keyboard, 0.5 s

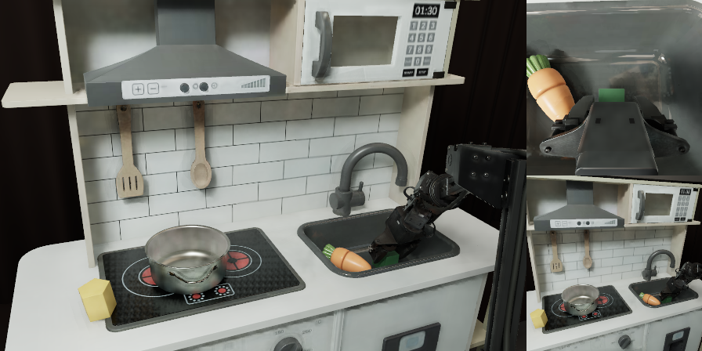R 230 424 700, -18 86 47, 94 1 35, 41. Camera 456, 1 37 93, 100 -3 0

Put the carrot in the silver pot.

> a22 r47 k8 q8 l4 z9
